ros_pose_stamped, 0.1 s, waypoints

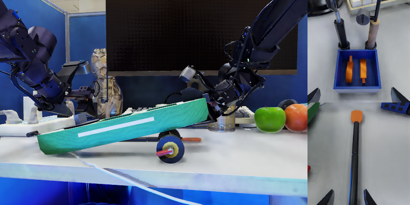R 493 -78 42, 0 84 -54, 100 -1 -1, 31. L 558 169 61, 74 -36 -57, -42 -91 3, 75. Camera -33 -16 111, 100 0 -4, 0 -100 0
right_pose: {position: {x: 0.4928, y: -0.0778, z: 0.0415}, orientation: {x: -0.625, y: -0.618, z: -0.336, w: 0.339}}
right_gripper: {position: 0.0312}
left_pose: {position: {x: 0.5582, y: 0.1688, z: 0.0607}, orientation: {x: 0.867, y: -0.184, z: 0.450, w: 0.111}}
left_gripper: {position: 0.0750}

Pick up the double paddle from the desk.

right_pose: {position: {x: 0.4946, y: -0.0714, z: 0.0217}, orientation: {x: -0.639, y: -0.613, z: -0.327, w: 0.330}}
right_gripper: {position: 0.0298}
left_pose: {position: {x: 0.5578, y: 0.1695, z: 0.0611}, orientation: {x: 0.866, y: -0.185, z: 0.452, w: 0.110}}
left_gripper: {position: 0.0754}
